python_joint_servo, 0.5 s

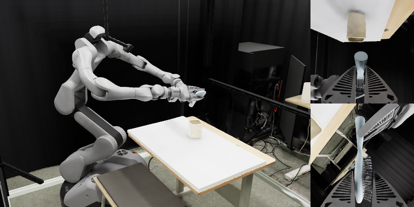R joints 11 -46 -83 -101 -64 -6 5, 687 95 298, 67 72 -17, -41 55 73, 52. L joints 31 65 39 -87 120 10 37, 628 159 219, 60 -78 -17, 79 61 0, 23. Camera 999 -1681 880, -31 89 -34, 94 33 0
right.servo_j([0.187, -0.805, -1.452, -1.762, -1.125, -0.104, 0.082])
right.gripper.move(0.052)
left.servo_j([0.542, 1.129, 0.681, -1.513, 2.101, 0.180, 0.646])
left.gripper.move(0.023)

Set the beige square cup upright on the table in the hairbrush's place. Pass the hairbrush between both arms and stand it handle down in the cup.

right.servo_j([0.186, -0.804, -1.453, -1.760, -1.126, -0.106, 0.080])
right.gripper.move(0.011)
left.servo_j([0.542, 1.130, 0.680, -1.516, 2.100, 0.179, 0.645])
left.gripper.move(0.068)
